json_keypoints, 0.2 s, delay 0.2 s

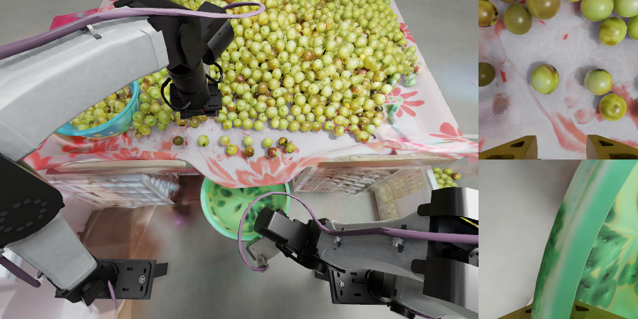R 129 -87 296, 27 23 -94, 71 61 35, 8. L 357 98 519, 19 2 -98, 11 -99 0, 26. Camera 54 2 923, 42 1 -91, 2 -100 -1
{"right": {"points": [97.1, -114.4, 408.2, 119.4, -95.4, 291.0, 139.0, -78.5, 300.7]}, "left": {"points": [334.8, 95.5, 636.8, 359.7, 75.0, 518.9, 354.6, 121.1, 519.0]}}

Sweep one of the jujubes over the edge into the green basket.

{"right": {"points": [124.7, -121.8, 404.2, 147.5, -101.7, 287.6, 161.2, -88.8, 294.3]}, "left": {"points": [344.5, 71.3, 621.8, 364.2, 56.3, 502.9, 359.0, 93.9, 503.3]}}
